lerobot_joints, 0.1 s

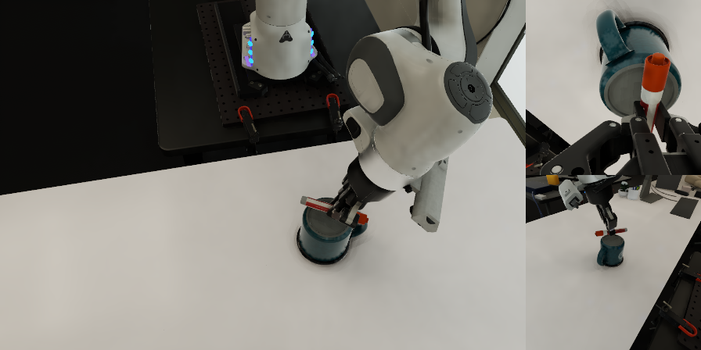R joints 19 13 -15 -132 -17 132 137, 473 -12 136, -17 -27 -95, 84 -54 0, 16. Camera 836 -219 816, -55 12 -82, 21 98 0
{"j1.pos": 18.7, "j2.pos": 13.0, "j3.pos": -14.7, "j4.pos": -132.1, "j5.pos": -16.7, "j6.pos": 131.9, "j7.pos": 137.1, "grip.pos": 18}

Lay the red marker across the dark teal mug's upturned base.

{"j1.pos": 18.9, "j2.pos": 13.0, "j3.pos": -15.1, "j4.pos": -132.3, "j5.pos": -16.2, "j6.pos": 132.3, "j7.pos": 136.8, "grip.pos": 0}
